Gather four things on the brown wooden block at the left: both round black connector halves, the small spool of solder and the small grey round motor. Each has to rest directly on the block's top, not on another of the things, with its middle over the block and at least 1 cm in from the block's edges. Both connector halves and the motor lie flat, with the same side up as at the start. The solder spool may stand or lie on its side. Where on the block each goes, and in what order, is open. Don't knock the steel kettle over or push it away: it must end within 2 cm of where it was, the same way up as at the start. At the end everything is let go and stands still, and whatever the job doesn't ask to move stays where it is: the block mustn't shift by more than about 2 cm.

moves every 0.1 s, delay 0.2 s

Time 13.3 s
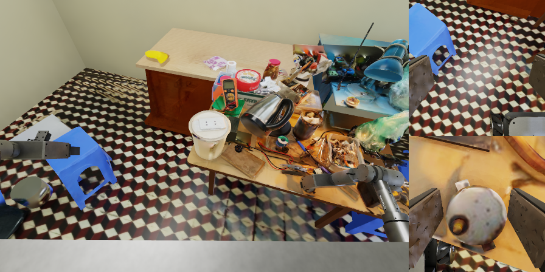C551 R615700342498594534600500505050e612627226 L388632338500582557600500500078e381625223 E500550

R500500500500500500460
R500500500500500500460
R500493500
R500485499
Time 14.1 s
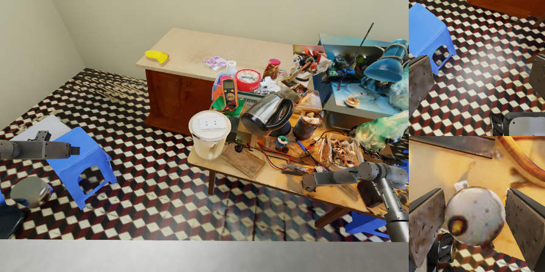C551 R614695342498594534600500506047e612626225 L388632338500582557600500500078e381625223 E500550

hold
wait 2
R499490498
R497481496499501499490
R482479505500500499490
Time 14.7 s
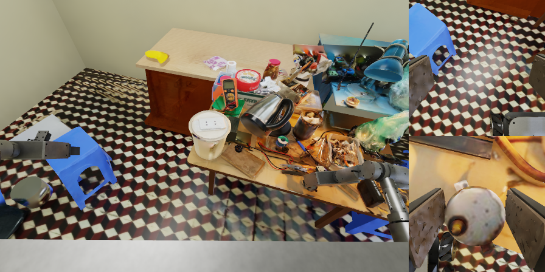C551 R614693341498594534600500506047e612626225 L388632338500582557600500500078e381625223 E500550

R468480513500498500490
R452487523500497500490
R445493531500497500490
R439495533501497501490
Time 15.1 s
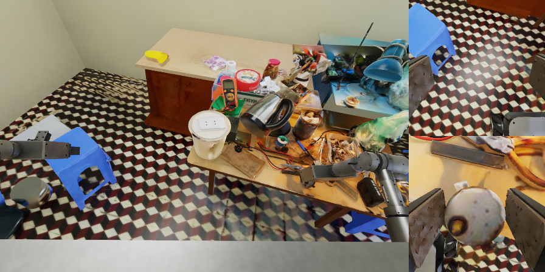C551 R608686342498595533600500506047e610627228 L388632338500582557600500500078e381625223 E500550

R439495533501497500490
R437497530500497500490
R437498529500497500490
R437499527501496500490
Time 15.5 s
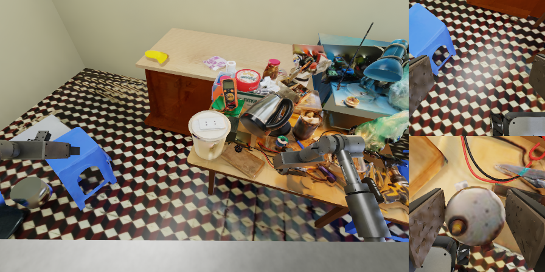C551 R584684355497594533600500509047e601630242 L388632338500582557600500500078e381625223 E500550

R436499526501496500490
R440501524
R444502523500498500490
R462514518
